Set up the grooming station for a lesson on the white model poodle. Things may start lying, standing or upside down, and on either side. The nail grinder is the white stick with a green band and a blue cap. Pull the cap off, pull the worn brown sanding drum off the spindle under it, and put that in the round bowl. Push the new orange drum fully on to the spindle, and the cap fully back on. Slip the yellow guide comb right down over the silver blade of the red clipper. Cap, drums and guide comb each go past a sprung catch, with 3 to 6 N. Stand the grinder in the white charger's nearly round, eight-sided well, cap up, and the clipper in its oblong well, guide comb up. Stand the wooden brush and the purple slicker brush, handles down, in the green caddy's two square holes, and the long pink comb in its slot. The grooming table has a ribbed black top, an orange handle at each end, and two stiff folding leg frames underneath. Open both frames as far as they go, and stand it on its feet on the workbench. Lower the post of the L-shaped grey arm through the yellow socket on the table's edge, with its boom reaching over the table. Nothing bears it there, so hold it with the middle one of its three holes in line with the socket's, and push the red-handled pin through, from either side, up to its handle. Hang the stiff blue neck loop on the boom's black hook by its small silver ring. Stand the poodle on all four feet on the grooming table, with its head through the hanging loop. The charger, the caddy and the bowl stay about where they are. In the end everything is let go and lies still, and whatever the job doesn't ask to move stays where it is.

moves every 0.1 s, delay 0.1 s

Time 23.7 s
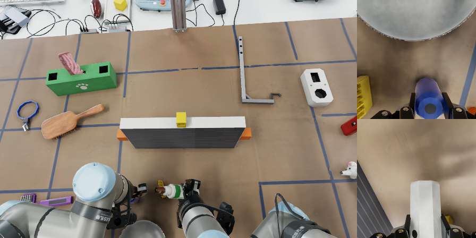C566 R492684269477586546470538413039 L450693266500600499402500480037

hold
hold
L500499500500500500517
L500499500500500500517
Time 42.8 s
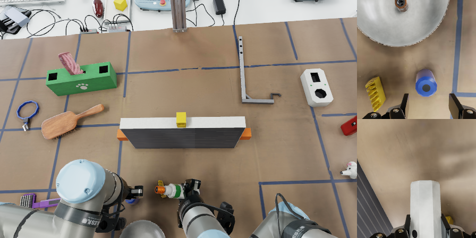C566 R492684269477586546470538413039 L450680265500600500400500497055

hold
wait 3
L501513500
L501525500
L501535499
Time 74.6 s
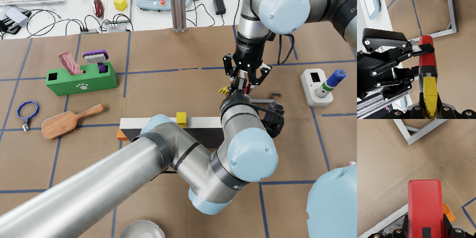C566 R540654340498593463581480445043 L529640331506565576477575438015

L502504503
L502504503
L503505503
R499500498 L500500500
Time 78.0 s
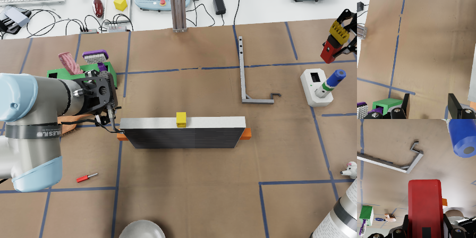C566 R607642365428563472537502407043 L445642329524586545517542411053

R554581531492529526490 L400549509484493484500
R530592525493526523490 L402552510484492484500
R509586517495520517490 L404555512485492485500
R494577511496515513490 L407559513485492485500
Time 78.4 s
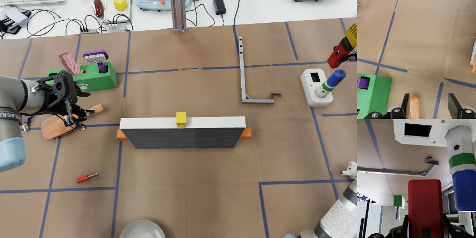C566 R621659372411544489513501401043 L421654331533588535527527407053

R491555506497509508490 L414565515485493486500
R492535503498505505490 L420570516486493486500
R495520501499503503490 L436566515488494488500
R498511500 L451561514490495490500
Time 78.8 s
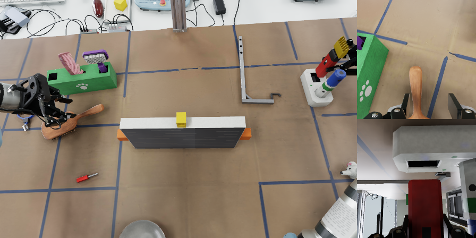C566 R620674374407536496504499400043 L400668334542587526535511407053

R499507500 L468544510493497493500
R500504500 L481529506496498496500
R501503500 L490516504498499498500
L495508502
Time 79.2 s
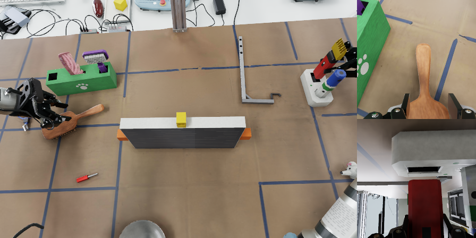C566 R619675375406535497503499400043 L391680337547586522538503408053

L498504501
L499502501
hold
hold
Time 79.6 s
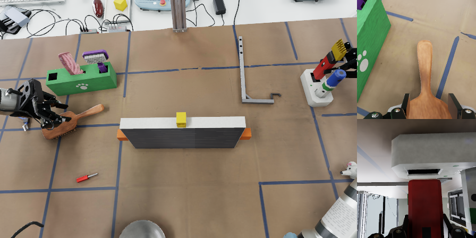C566 R620676374406535497502499400043 L390682337547586521538502408053

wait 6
R499504500 L505510502
R499508499 L510522504
R499511499 L514531506
R499513499 L518537507
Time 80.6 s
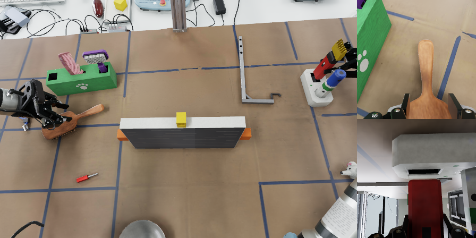C566 R620676375406535497503499400043 L390683338547586522539502408053

R499517499 L518536507
R499520499 L518533507
R499521500 L513524505
R499522500 L509516503
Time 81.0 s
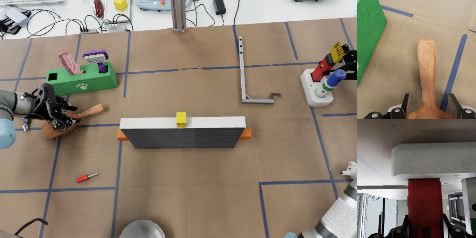C566 R620680374406535497503499400043 L394692340547586522539502408053

R499517500 L505509502500499500460
R499512500 L503504501500499500460
R499508499 L502501500500499500460
R499505499
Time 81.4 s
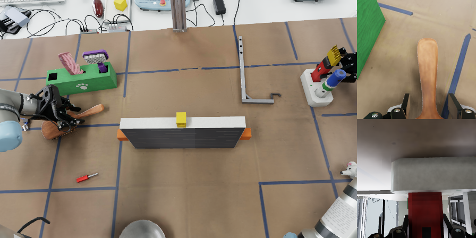C566 R620683374406535497502499400043 L396694340547586522539502408046

R499503499 L501500499500500500460
L500500499500500500472
L500499499500501500472
L500499500500500500472
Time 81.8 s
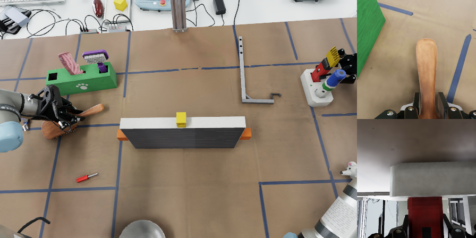C566 R619685374406535497502499400043 L396695340547586522540502408028

hold
hold
R500499500500500500515 L498486501500501500490
R500499500500500500515 L497473503500501501490
R513494501501500500515 L487459516506510511490
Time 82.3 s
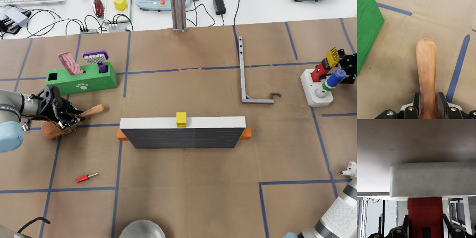C566 R619685374406535497502499400043 L396694340547586522539502408028

R525490501501500500515 L477449528512519521490
R536486502501500500511 L467441541521532536490
R543485501 L460435549527542547490
R534488501 L456432554532550556490
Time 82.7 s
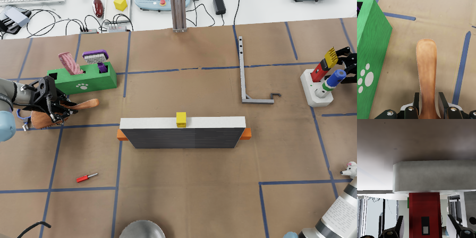C566 R624682374406535497503499400058 L392684345537590523525514404028

R524492500 L455430556535554562490
R515496500 L457432556537557565490
R508498500 L458434554538558567490
R505500500 L461440551538558567490
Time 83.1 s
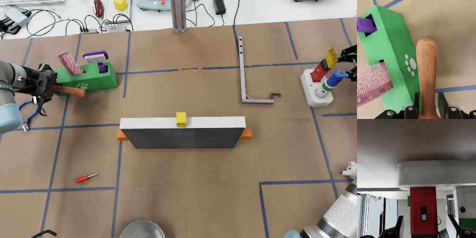C566 R630680374406535497503499400058 L381668358505591540469540414028

R503500501 L463445549538558567490
R502501501 L467459544535553562490
L470472539532548557490
L476486531525538546490
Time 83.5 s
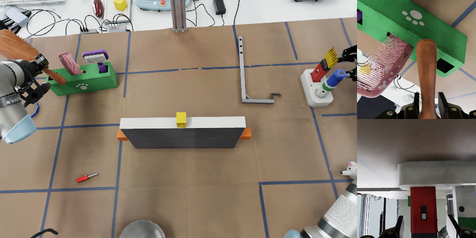C566 R631680375406535497503500400058 L372655371487571570416529455028

L481496524520530536490
L487501515513519524490
L492503509508512514490
L495503505504506508490
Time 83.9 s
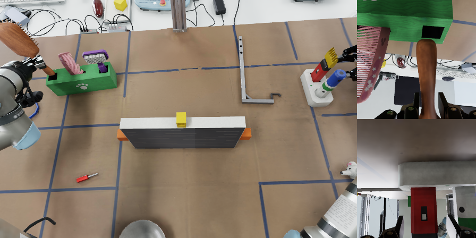C566 R631680375406535498502500400058 L367653377488553584401504484027

L497502503502503504490
L498501502
hold
hold
